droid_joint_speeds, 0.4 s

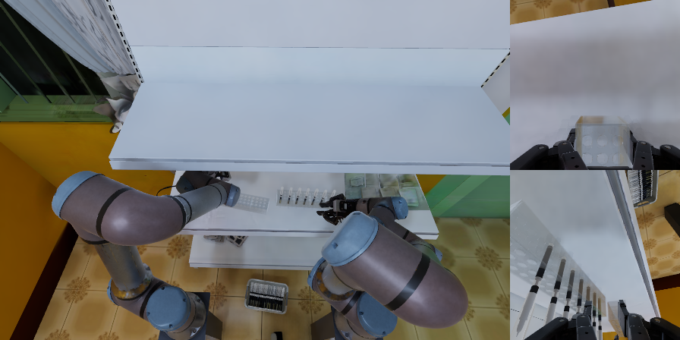R joints 49 -97 147 -122 -44 -112, 394 -215 656, 31 69 -66, -91 42 2, 35. L joints 68 -75 122 -135 -84 80, 492 276 594, 0 11 -99, 98 -20 -2, 58. Camera -109 29 1656, 57 3 -82, 2 -100 -2

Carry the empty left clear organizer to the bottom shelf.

[0.82, 0.52, 0.07, -1.42, 0.07, 1.12, 0.30, 0.09, -0.02, 0.05, -0.08, 0.00, 0.34, 0.80]
